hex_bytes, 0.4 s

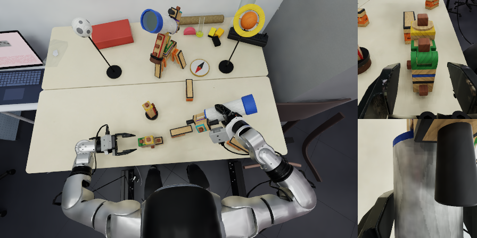R 151 550 177, -37 64 67, -45 -76 47, 60. L -183 625 74, 95 26 15, 16 1 -99, 51. Camera 703, 0 96 27, 100 0 0

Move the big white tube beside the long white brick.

75A7038478F67E5A216CB7FE8088028088017FD5E3
